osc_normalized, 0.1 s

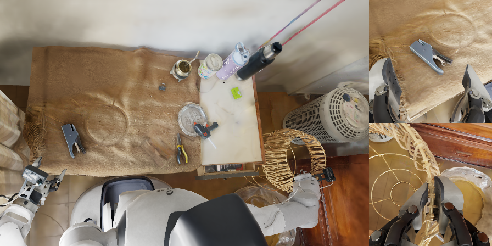R 102 -921 -24, 4 -77 -64, -98 -16 13, 5. L 247 345 170, 82 -47 -33, -49 -87 0, 84. Camera 174 215 1265, 18 -31 -93, -7 -95 30

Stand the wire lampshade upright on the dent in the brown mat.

[-0.015, 0.048, -0.004, -0.001, 0.002, -0.061, 1.00, 0.000, 0.000, 0.000, 0.000, 0.000, 0.000, -0.35]
